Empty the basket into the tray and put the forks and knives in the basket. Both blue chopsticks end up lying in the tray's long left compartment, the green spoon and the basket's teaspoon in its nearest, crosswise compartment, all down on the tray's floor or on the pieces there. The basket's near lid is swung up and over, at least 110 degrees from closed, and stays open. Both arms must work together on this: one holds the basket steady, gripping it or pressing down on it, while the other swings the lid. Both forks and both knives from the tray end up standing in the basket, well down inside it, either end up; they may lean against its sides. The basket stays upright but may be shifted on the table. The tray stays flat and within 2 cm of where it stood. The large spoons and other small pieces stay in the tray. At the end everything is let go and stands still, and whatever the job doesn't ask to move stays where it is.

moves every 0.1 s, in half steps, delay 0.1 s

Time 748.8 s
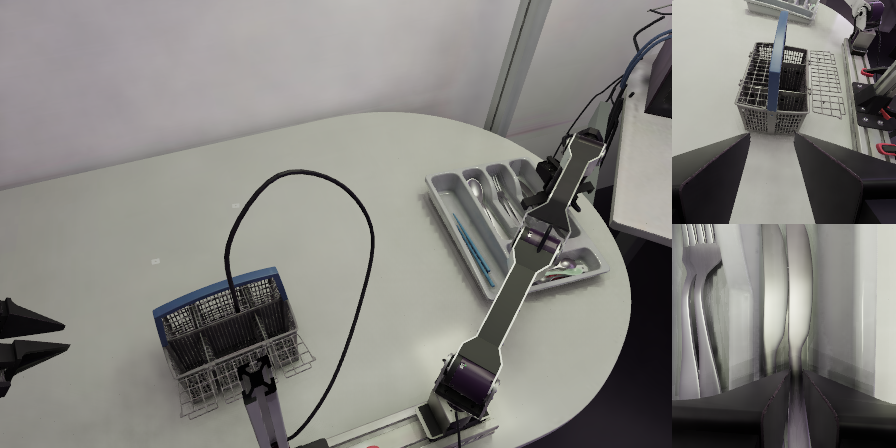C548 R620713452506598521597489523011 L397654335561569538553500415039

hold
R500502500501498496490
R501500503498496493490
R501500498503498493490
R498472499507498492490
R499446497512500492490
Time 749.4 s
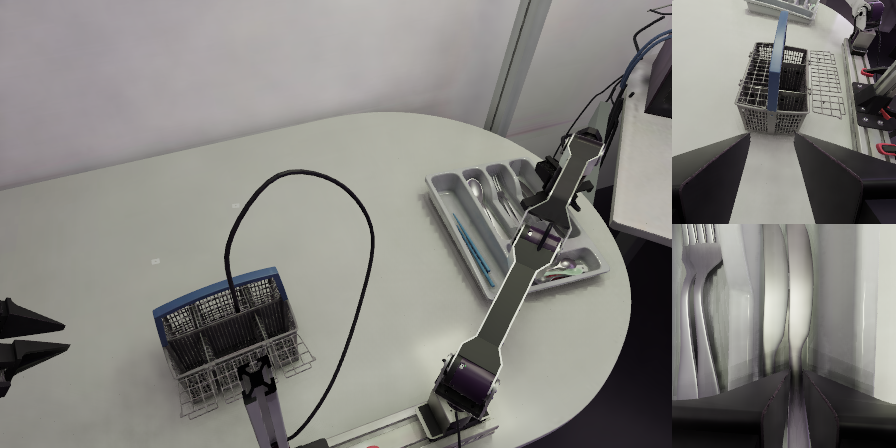C548 R620713452508597522596487524011 L397654335561569538553500415039

R483418489514492497490
R470396484516486504490
R458408480513486505490
R452430473509488504490
R441452465506488507490
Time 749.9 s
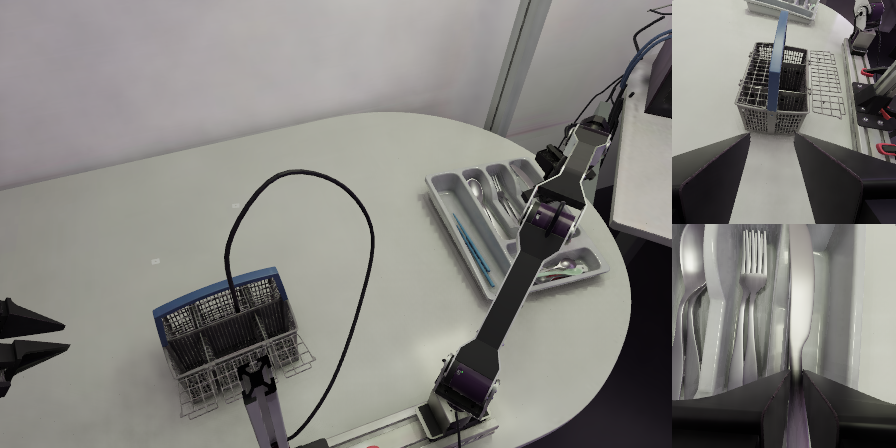C548 R614699448504595530594487531011 L397654335561569538553500415039

R434458464506488507490
R434458466507490505490
R435458467507490505490
R436460465505490504490
R436462465505490504490
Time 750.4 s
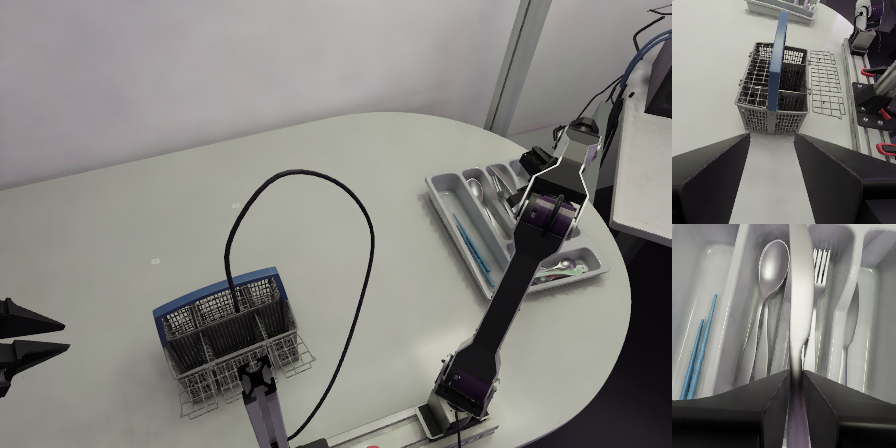C548 R597693439494595532591493540011 L397654335561569538553500415039

R436462465507490505490
R436462465507490505490
R437464463507490505490
R436464465507490505490
R437466463507490505490
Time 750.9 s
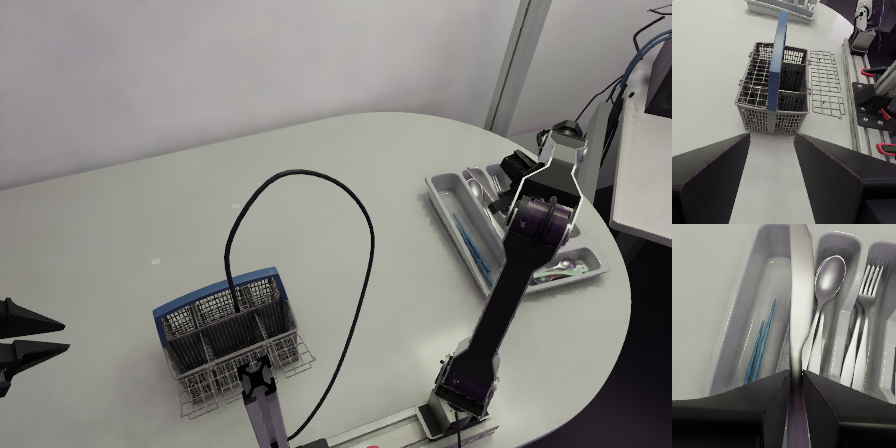C548 R582687430485593533588497547011 L397654335561569538553500415039

R437466463509490505490
R437468463509490504490
R437468463509490504490
R435468463509488505490
R438468461507490505490
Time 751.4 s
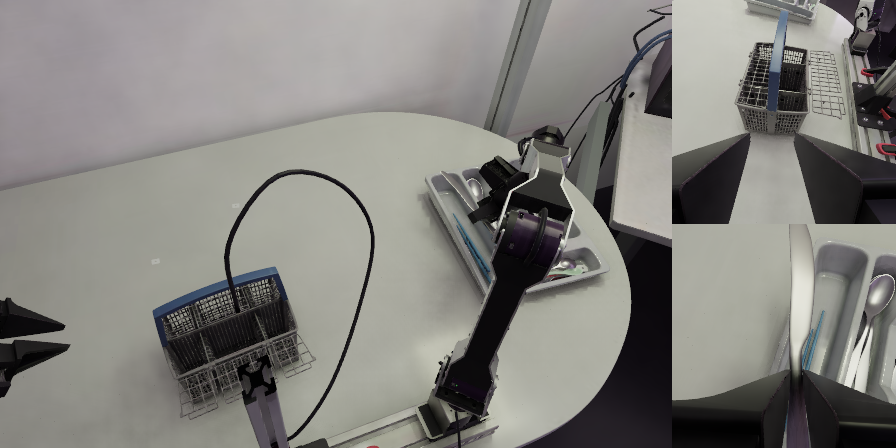C548 R567683422477591535584500554011 L397654335561569538553500415039

R438468461507490505490
R436468461508490507490
R436470459508490507490
R437470457508490507490
R437470457508490507490
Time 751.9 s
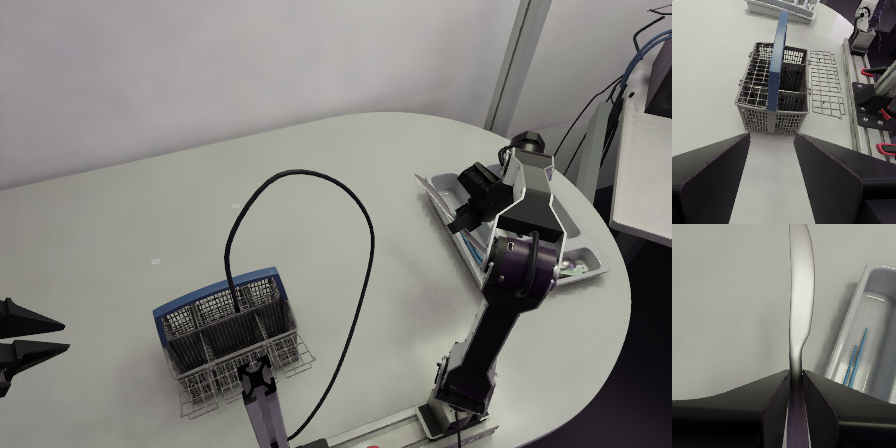C548 R552678413468587537579503562011 L397654335561569538553500415039

R437470457508490507490
R436472459508490507490
R437472457508490507490
R437472457510490508490
R437472457510488508490
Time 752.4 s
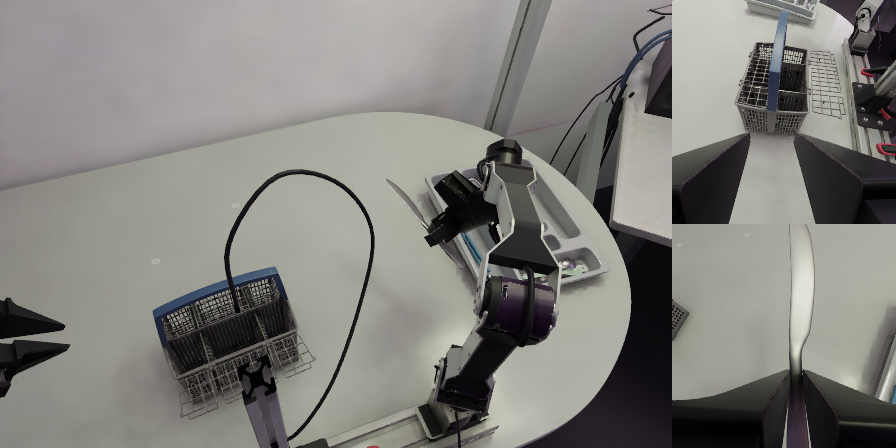C548 R537673403459583537573505568011 L397654335561569538553500415039

R437472457510488508490
R439472458510490508490
R439472458512490509490
R437472457512488509490
R436472459514488509490
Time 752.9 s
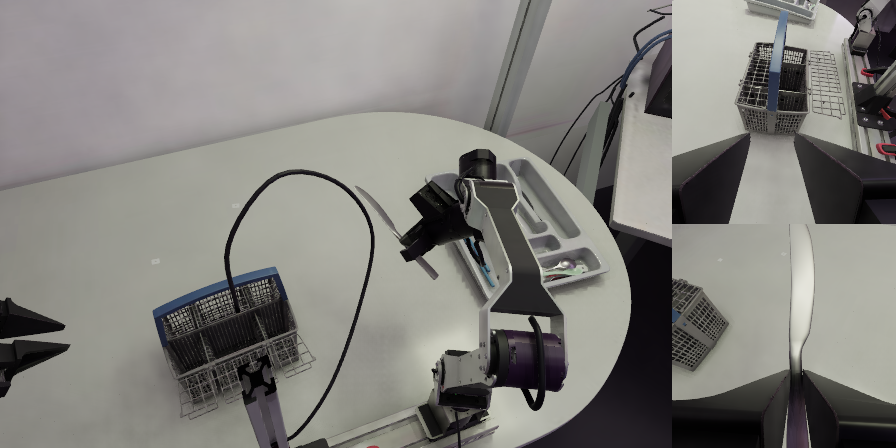C548 R522668393449578537566507575011 L397654335561569538553500415039

R436472459513488511490
R437474457513488511490
R438474460514486509490
R438474460514486509490
R438474460513488511490
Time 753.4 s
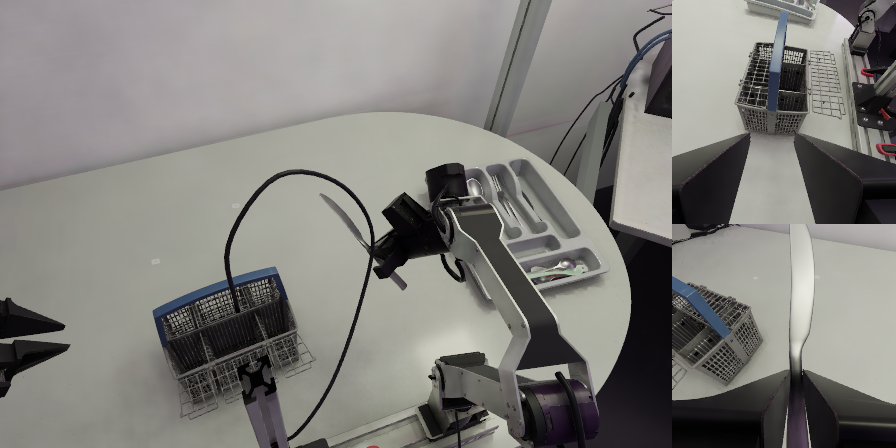C548 R506663384439570536557508581011 L397654335561569538553500415039

R438476460513488511490
R436476459515488512490
R436476459515488512490
R437478457515488512490
R436478459512488513490
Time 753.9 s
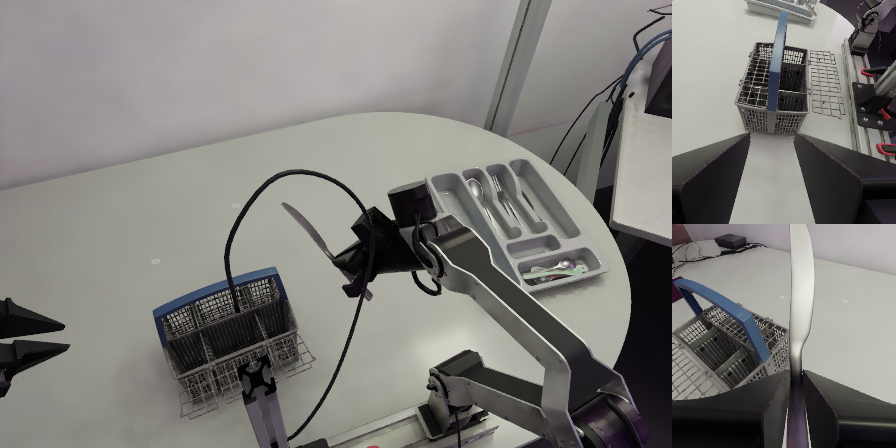C548 R493660375431563536551506586011 L397654335561569538553500415039

R435478458511486515490
R436480461511488515490
R436480461512488513490
R434482460510488512490
R433484462510490514490
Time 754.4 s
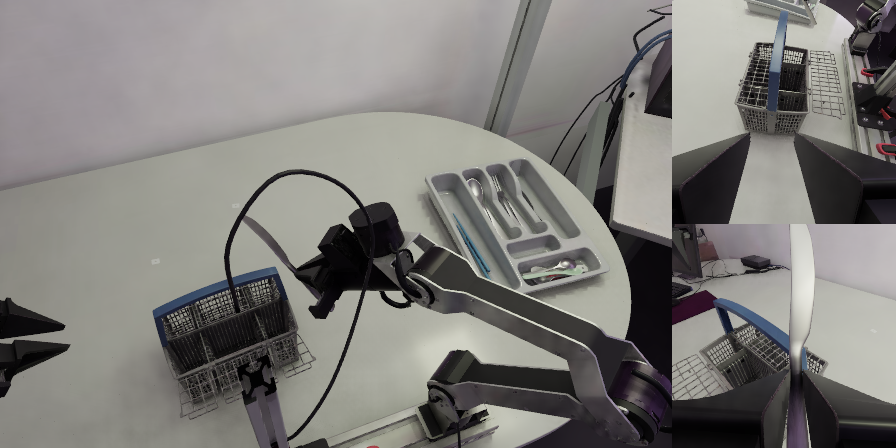C548 R476656366421551534541503591011 L397654335561569538553500415039

R433488462510490514490
R433490462508490514490
R432492464508490514490
R432492466508490514490
R434494466508492514490
